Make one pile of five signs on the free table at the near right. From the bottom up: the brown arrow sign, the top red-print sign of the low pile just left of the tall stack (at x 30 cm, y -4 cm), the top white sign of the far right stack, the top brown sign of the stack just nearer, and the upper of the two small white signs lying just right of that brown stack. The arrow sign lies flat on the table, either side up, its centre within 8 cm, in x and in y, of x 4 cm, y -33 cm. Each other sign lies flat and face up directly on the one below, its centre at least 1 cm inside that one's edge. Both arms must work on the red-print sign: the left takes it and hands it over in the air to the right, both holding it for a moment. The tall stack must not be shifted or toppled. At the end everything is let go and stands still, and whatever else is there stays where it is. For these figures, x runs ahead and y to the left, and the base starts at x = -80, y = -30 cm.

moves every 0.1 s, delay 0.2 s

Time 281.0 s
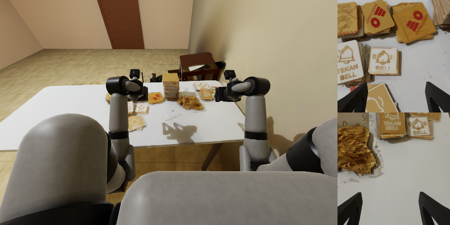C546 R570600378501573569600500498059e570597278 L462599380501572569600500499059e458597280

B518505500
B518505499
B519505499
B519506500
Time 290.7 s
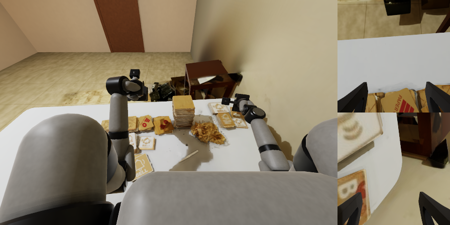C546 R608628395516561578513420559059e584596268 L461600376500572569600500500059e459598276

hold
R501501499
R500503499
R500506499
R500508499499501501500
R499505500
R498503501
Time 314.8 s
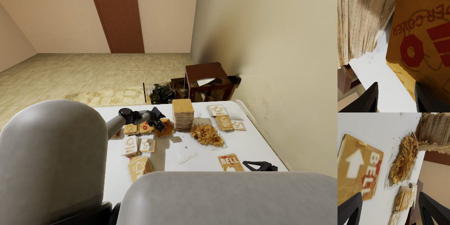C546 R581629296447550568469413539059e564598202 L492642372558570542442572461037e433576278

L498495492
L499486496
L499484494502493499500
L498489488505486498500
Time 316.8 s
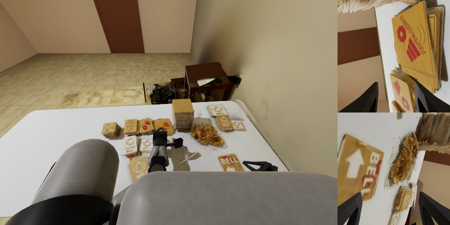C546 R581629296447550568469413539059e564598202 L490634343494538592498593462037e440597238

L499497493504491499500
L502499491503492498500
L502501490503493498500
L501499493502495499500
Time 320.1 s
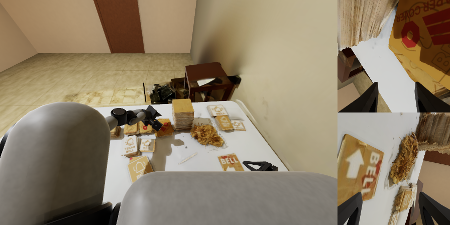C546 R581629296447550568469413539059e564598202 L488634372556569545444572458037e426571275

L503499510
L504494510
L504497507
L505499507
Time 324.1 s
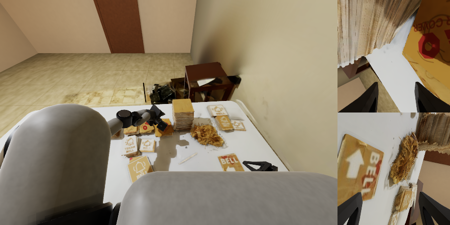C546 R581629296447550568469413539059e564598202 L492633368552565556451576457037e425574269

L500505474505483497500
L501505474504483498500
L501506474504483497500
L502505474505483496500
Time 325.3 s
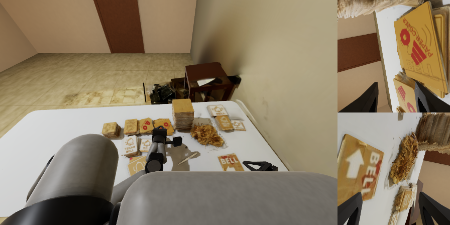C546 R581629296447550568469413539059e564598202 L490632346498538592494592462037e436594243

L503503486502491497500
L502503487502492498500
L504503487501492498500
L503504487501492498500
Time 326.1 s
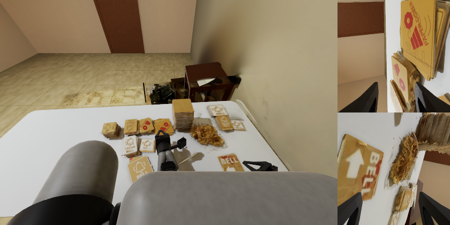C546 R581629296447550568469413539059e564598202 L489632340478530593505595470037e449601237

L503504493
L502503496
L502503496
L502503496
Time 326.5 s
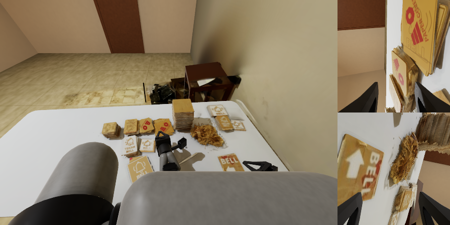C546 R581629296447550568469413539059e564598202 L490632339475529592507596472037e451602236

L502503496
L502503496
L501502497
L500501498
hold
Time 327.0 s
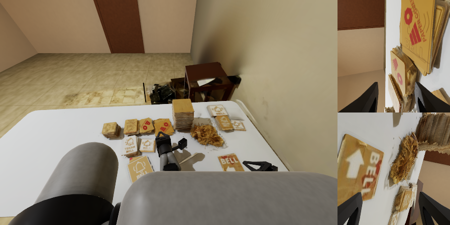C546 R581629296447550568469413539059e564598202 L490632338475530592508595471037e451602235

hold
L500500503499503501500
L500500506498506501500
L499499513496512502500
L497495521495516502500
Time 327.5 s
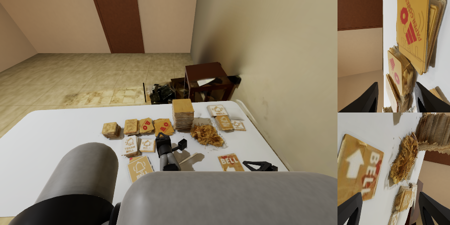C546 R581629296447550568469413539059e564598202 L490634337478533592506595468037e448600236

L494493525494518504500
L493494526494519504500
L494494525495519504500
L493494524495519504500
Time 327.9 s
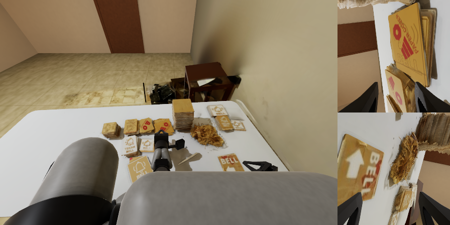C546 R581629296447550568469413539059e564598202 L491635344500542591495591458037e437594242

L495493524494519504500
L494492525494519504500
L494491526495519503500e478467528
L493494525495519504500e483469528
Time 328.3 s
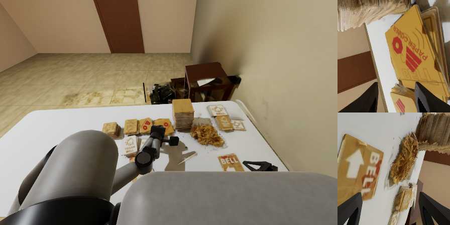C546 R581629296447550568469413539059e564598202 L490635351519550584482586453037e427585249

L491494526495518504500
L493491527495518503500
L493492526495518503500
L494491526495518503500
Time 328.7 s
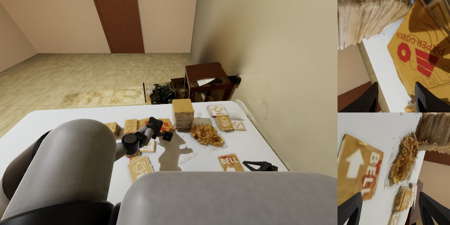C546 R581629296447550568469413539059e564598202 L489635360541560568464580452037e421574260

L497490527495518503500
L498488528495518502500
L503492527496514501500
L508495524498509500500
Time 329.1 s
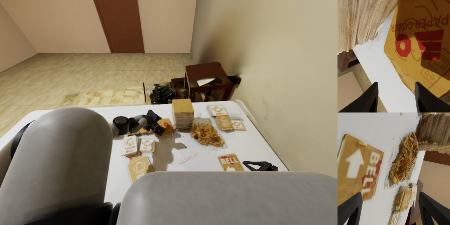C546 R581629296447550568469413539059e564598202 L487636367554569549447572455037e423571270

L514498518500507500500
L510499515500505500500
L504495511
L503494510
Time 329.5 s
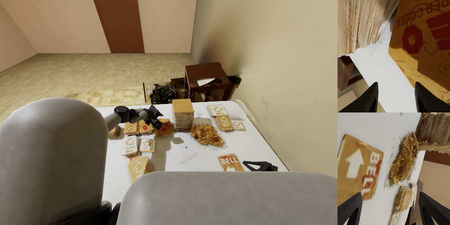C546 R581629296447550568469413539059e564598202 L490638373558571540443570458037e429572279

L504497508
L506499508
L505498507
L505497508
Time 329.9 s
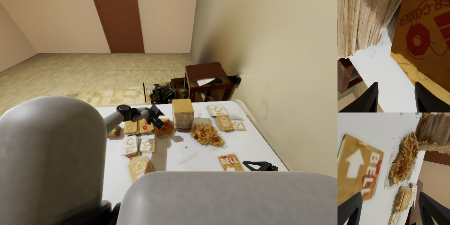C546 R581629296447550568469413539059e564598202 L492639375558571540442570458037e432573281

L504496508
L502494507
L501493506
L499493506
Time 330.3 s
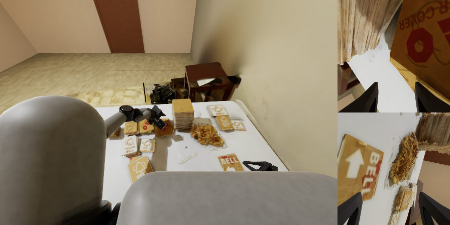C546 R581629296447550568469413539059e564598202 L493641375558572539442570458037e434574282

L499493505
L499492505
L499492505
L500494504
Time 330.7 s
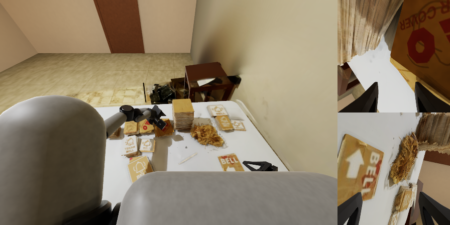C546 R581629296447550568469413539059e564598202 L493641376558572540442570458037e434574283

L500497502
hold
hold
hold
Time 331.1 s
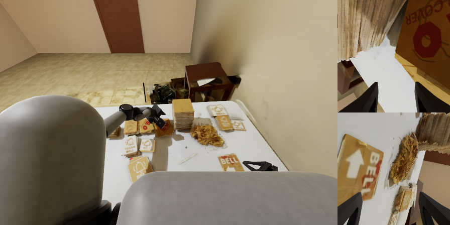C546 R581629296447550568469413539059e564598202 L493639377558571540442571459037e435574283

hold
L500503502
L500507505
L501509504
L502507502
L502505501
L500504500
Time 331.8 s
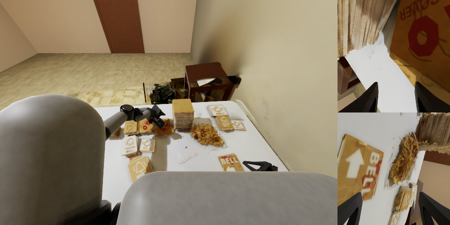C546 R581629296447550568469413539059e564598202 L493643378558571540442571459037e437575284

L500502496
L500501491
L499501485
L497505481
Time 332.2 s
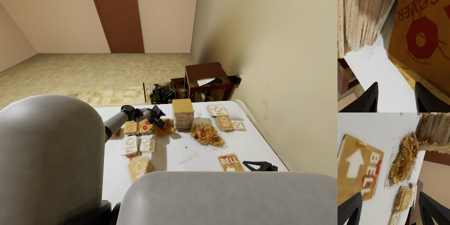C546 R581629296447550568469413539059e564598202 L493642379558570542442571461037e437575284

L497509477
L498508478
L498507481
L498507483
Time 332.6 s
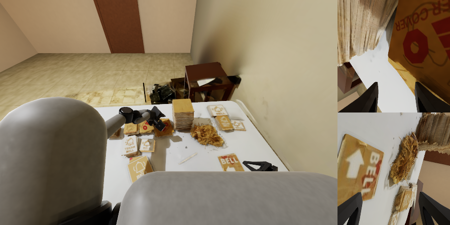C546 R581629296447550568469413539059e564598202 L492641374558569542442572461037e433575280

L499498488
L500489492
L499488490501494500500
L498493484504487499500
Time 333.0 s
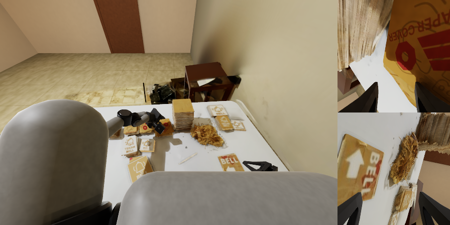C546 R581629296447550568469413539059e564598202 L492640370558570542443572460037e429574276

L499502475504483498500
L499512468503483497500
L499509471504483497500
L499505475505482497500
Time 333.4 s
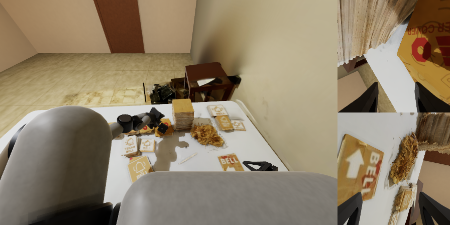C546 R581629296447550568469413539059e564598202 L492635366549563560454577456037e424574267

L500505474505482497500
L502506473504483497500
L501506473504483497500
L501503475505483497500
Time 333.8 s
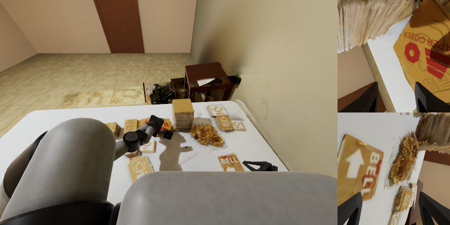C546 R581629296447550568469413539059e564598202 L491634359533555577469583454037e423579257

L504502476505482496500
L505501476505482495500
L505500477506482495500
L504501477506482496500
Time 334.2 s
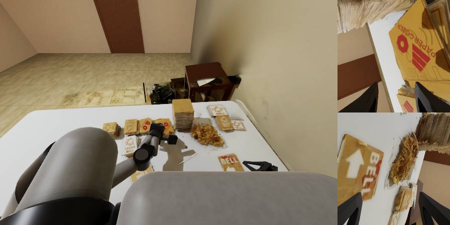C546 R581629296447550568469413539059e564598202 L490634351514546588483588456037e429586249

L504502477505483495500
L503503479504485496500e523516487
L502503484503489497500e517511492
L503502488502491498500
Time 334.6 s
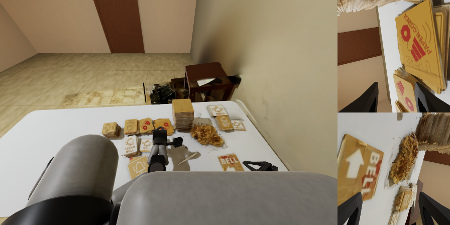C546 R581629296447550568469413539059e564598202 L490633344494536593497593463037e437595242

L501501488502491498500
L503502487502492497500
L503503486501493498500
L502504489500495499500
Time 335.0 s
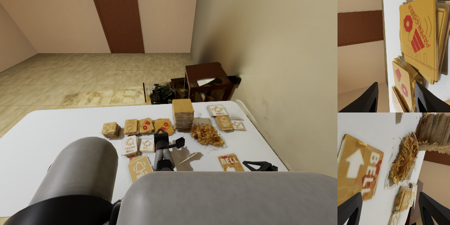C546 R581629296447550568469413539059e564598202 L489632341484532593503595468037e444598240

L503503490500495498500
L501502490501494498500
L502502492500496499500
L502504494
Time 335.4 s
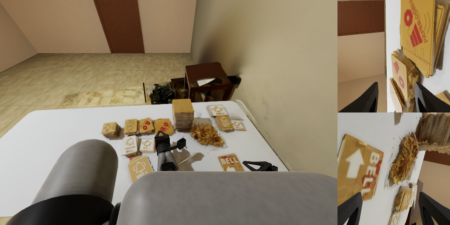C546 R581629296447550568469413539059e564598202 L489632339477529593507596471037e447600238

L502503496
L502503496
L502503496
L502502496
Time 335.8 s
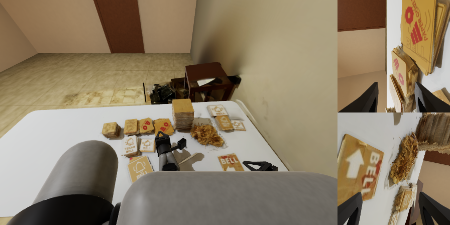C546 R581629296447550568469413539059e564598202 L489632338476529593507596472037e449601237

L502502496
L501502498
hold
hold
hold
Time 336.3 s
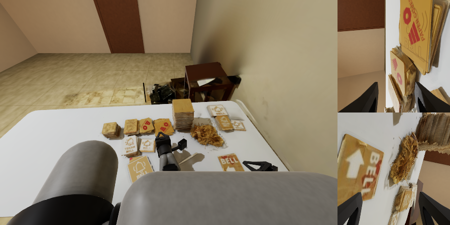C546 R581629296447550568469413539059e564598202 L490633337476530592507595471037e448601237

L500500502499502500500
L499500506498505500500
L498498513496512501500
L497496520495517503500
L493493526495518504500
L493494526494518504500
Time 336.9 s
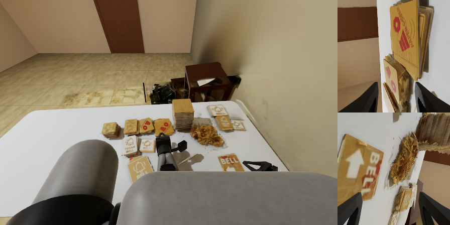C546 R581629296447550568469413539059e564598202 L491635340489537592502593463037e442597240

L494494524494519504500
L493494524495519504500
L493493524495519503500
L495493524494519503500
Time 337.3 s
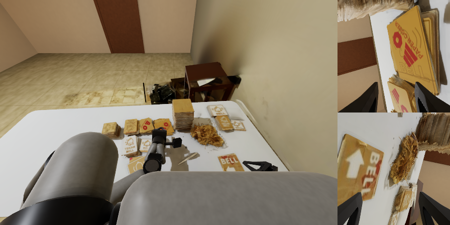C546 R581629296447550568469413539059e564598202 L490635348512546588488589455037e430587248

L494492525494519504500e480467527
L493493525495518504500e484469527
L491494525495518504500
L492493526495518504500
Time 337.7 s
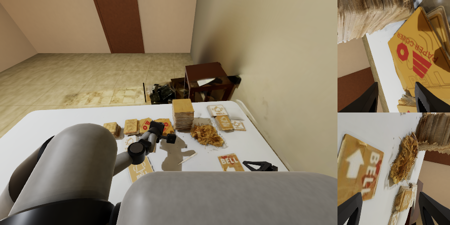C546 R581629296447550568469413539059e564598202 L490635356533555577473583452037e422577256

L493492526494518504500
L494491526494518503500
L497489527495518502500
L497489527495518502500
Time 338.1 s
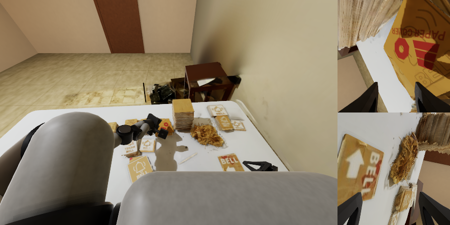C546 R581629296447550568469413539059e564598202 L488636363548565559455576452037e421571266

L503493526497514501500
L509495524499509500500
L513499517499507500500
L510499513499505500500
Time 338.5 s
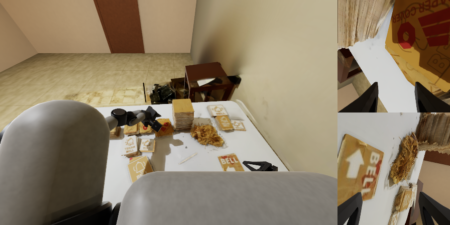C546 R581629296447550568469413539059e564598202 L488636371557570544445572457037e426570276

L504495512
L504494510
L504497508
L504499507
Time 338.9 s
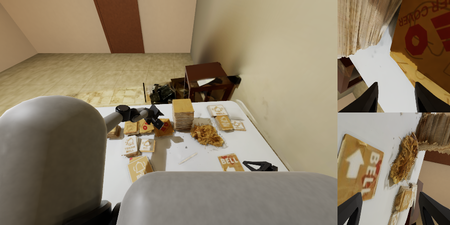C546 R581629296447550568469413539059e564598202 L490638374558571540443571458037e431572281

L504498508
L504497508
L503496508
L502494507
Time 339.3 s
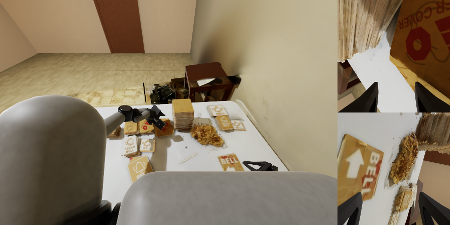C546 R581629296447550568469413539059e564598202 L492641375558571540443570458037e433573282

L500493506
L499492505
L498492505
L498492505
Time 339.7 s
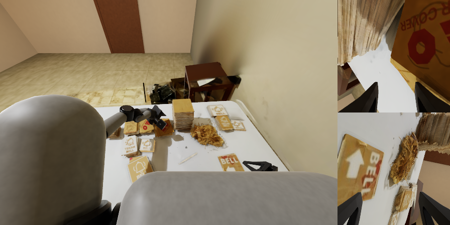C546 R581629296447550568469413539059e564598202 L493641376558571540443570458037e434573283

L498493504
L499494504
L500497501
L500498501
hold
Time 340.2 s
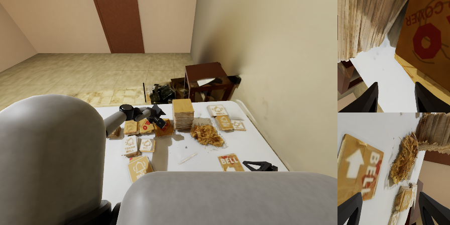C546 R581629296447550568469413539059e564598202 L493640377558571540443571458037e435573283

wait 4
L499504502500501500500
L499508504
L501510504
L505508502
L504506501
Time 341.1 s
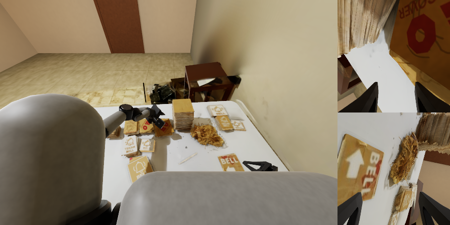C546 R581629296447550568469413539059e564598202 L492642378558571540442570459037e436574284

L502504501
L501503496
L500503491
L500503485
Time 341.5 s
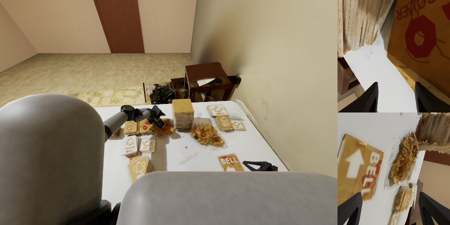C546 R581629296447550568469413539059e564598202 L493643379559570540442571460037e437574285

L499506480
L499509477
L498508478
L498507481
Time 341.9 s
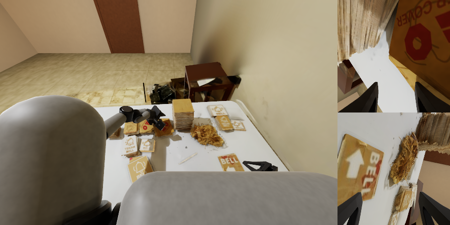C546 R581629296447550568469413539059e564598202 L492642374559569542443572461037e434574282

L499507482
L500499487
L500490492
L500488490502493500500
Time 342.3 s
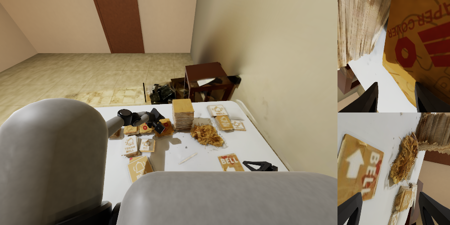C546 R581629296447550568469413539059e564598202 L492641370559570541443572461037e429573277

L499493485505486499500
L500502475504484497500
L499512469502483497500
L498510472503482497500
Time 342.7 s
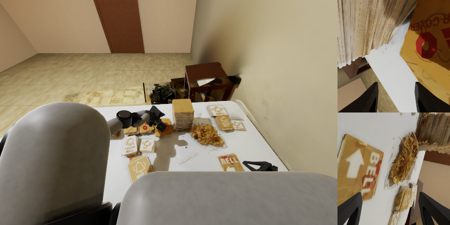C546 R581629296447550568469413539059e564598202 L492634368553564556450576459037e424572270

L501505474505483497500
L501505474505482497500
L501506474504482497500
L502505474504483496500
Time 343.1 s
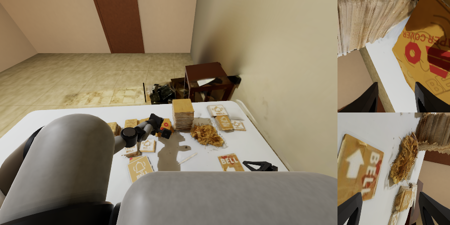C546 R581629296447550568469413539059e564598202 L490635360538556573465582455037e422576260

L502503476505483496500
L504502476505482496500
L506502476505482495500
L505501476506482495500
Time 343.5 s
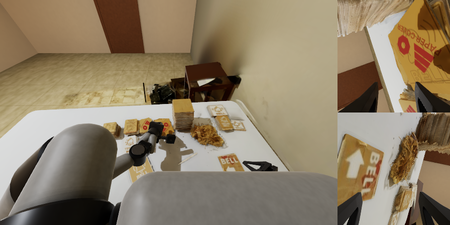C546 R581629296447550568469413539059e564598202 L489635353519548586479587456037e426583252

L504501477506482496500
L505501477505483495500
L504502480504485495500
L503504484502489497500
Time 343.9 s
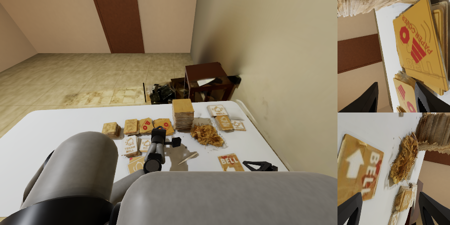C546 R581629296447550568469413539059e564598202 L489633346499537593494593463037e434592245

L504504486502491498500
L503502488502491498500
L503503487501492497500e515508495
L503503488501492497500e514507495
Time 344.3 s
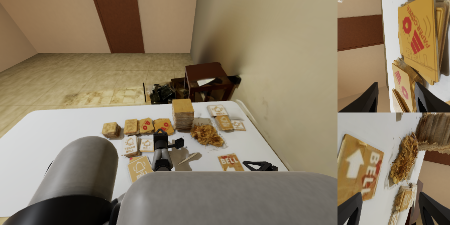C546 R581629296447550568469413539059e564598202 L489632342486532594501595467037e441597241

L502503491501494498500
L504504490500495498500
L503504489500494498500
L504503491500496498500
